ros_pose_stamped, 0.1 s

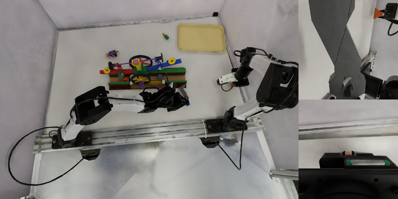R 223 -504 36, -1 -17 -99, -100 4 0, 14. L 128 -198 78, 8 -87 -50, 7 -49 87, 19. Camera -145 5 885, 36 -2 -93, -9 -100 -2
right_pose: {position: {x: 0.2233, y: -0.5045, z: 0.0364}, orientation: {x: 0.689, y: -0.720, z: 0.058, w: 0.063}}
right_gripper: {position: 0.0140}
left_pose: {position: {x: 0.1281, y: -0.1977, z: 0.0781}, orientation: {x: 0.863, y: 0.050, z: 0.018, w: 0.502}}
left_gripper: {position: 0.0193}

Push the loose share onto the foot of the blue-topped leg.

right_pose: {position: {x: 0.2421, y: -0.4502, z: 0.0767}, orientation: {x: 0.599, y: -0.800, z: 0.030, w: 0.002}}
right_gripper: {position: 0.0000}
left_pose: {position: {x: 0.1281, y: -0.1978, z: 0.0783}, orientation: {x: 0.863, y: 0.050, z: 0.018, w: 0.502}}
left_gripper: {position: 0.0000}
